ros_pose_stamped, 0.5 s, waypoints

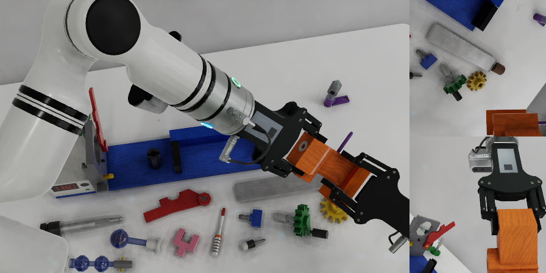R 328 -171 190, 76 65 -4, 57 -64 52, 40. L 342 -112 246, -12 -68 -72, 59 -63 50, 44. Camera 110 55 785, 45 -7 -89, -15 -99 0
right_pose: {position: {x: 0.3284, y: -0.1713, z: 0.1897}, orientation: {x: -0.583, y: -0.422, z: -0.691, w: 0.059}}
right_gripper: {position: 0.0397}
left_pose: {position: {x: 0.3422, y: -0.1116, z: 0.2457}, orientation: {x: 0.888, y: 0.270, z: -0.168, w: 0.332}}
left_gripper: {position: 0.0440}

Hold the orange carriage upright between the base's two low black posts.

right_pose: {position: {x: 0.3168, y: -0.1808, z: 0.1912}, orientation: {x: -0.583, y: -0.422, z: -0.692, w: 0.059}}
right_gripper: {position: 0.0518}
left_pose: {position: {x: 0.3422, y: -0.1116, z: 0.2447}, orientation: {x: 0.888, y: 0.270, z: -0.169, w: 0.332}}
left_gripper: {position: 0.0000}
